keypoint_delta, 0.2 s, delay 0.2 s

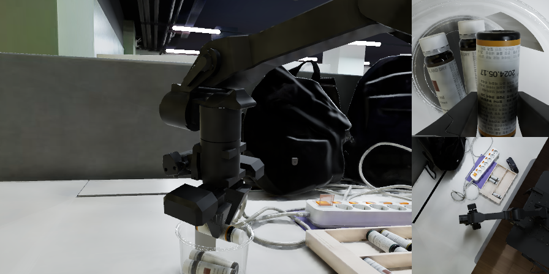R 29 185 411, 4 98 17, 57 -16 81, 21. Camera 261, 0 11 99, 100 -3 0

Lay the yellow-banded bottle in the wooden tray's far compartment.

R505474493501499509494501498
